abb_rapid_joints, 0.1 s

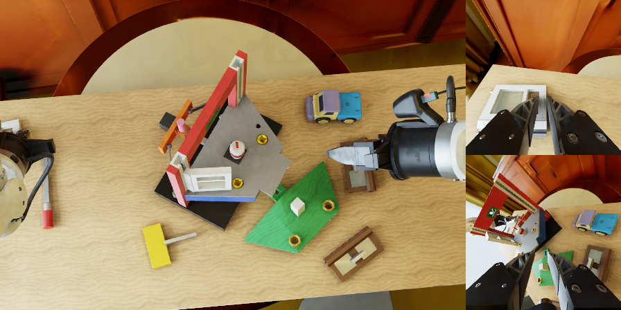R joints -43 -25 -7 -85 97 12 26, 348 -176 208, 27 74 -62, 31 -68 -67, 22. L joints 45 -49 11 -55 -101 -7 17, 480 337 87, 64 7 -77, 10 -99 0, 12. Camera 110 14 1064, 29 -4 -96, -12 -99 0
T_ROB_R: MoveAbsJ [-43.4,-25.3,-6.8,-84.7,97.0,12.5,26.0], vmax, fine, tool0;
T_ROB_R: g_MoveTo 22.3;
T_ROB_L: MoveAbsJ [45.4,-48.6,11.5,-55.1,-100.9,-7.2,17.4], vmax, fine, tool0;
T_ROB_L: g_MoveTo 11.9;

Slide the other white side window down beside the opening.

T_ROB_R: g_MoveTo 22.4;
T_ROB_L: MoveAbsJ [45.4,-48.4,11.5,-55.6,-101.0,-6.9,17.7], vmax, fine, tool0;
T_ROB_L: g_MoveTo 0.0;
